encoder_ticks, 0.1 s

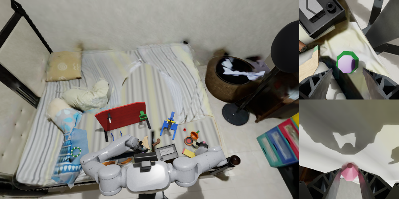R joints -54 -27 -25 -66 -48 36 10, 300 -563 35, 59 -44 -68, 60 80 1, 21. L joints 54 -46 -15 -106 16 25 -65, 243 54 140, -15 -28 -95, -87 49 -1, 44. Camera -106 -20 1524, 55 -4 -84, -10 -99 -2
1436,1738,1764,1302,1502,2458,2163,21,2667,1520,1876,841,2227,2333,1304,44

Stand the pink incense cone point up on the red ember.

1496,1877,1745,1108,1442,2465,2182,0,2667,1520,1876,841,2227,2333,1304,45
